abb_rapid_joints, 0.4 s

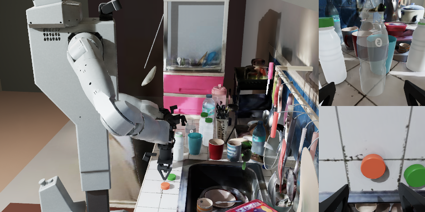R joints -41 -69 87 114 47 17 58, 342 -280 74, -1 1 -100, 26 97 1, 64. L joints -3 27 -8 -74 26 -20 64, 517 220 101, 43 -90 -5, -90 -43 -1, 87. Camera 120 -1744 960, 12 93 -34, 99 -13 0
T_ROB_R: MoveAbsJ [-41.1,-68.9,87.1,114.3,46.8,17.0,58.4], vmax, fine, tool0;
T_ROB_R: g_MoveTo 63.8;
T_ROB_L: MoveAbsJ [-2.7,27.4,-8.3,-74.3,25.6,-19.9,64.2], vmax, fine, tool0;
T_ROB_L: g_MoveTo 86.6;

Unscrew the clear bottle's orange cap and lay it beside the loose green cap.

T_ROB_R: MoveAbsJ [-43.2,-71.7,85.7,117.8,44.4,18.0,60.2], vmax, fine, tool0;
T_ROB_R: g_MoveTo 64.3;
T_ROB_L: g_MoveTo 88.2;
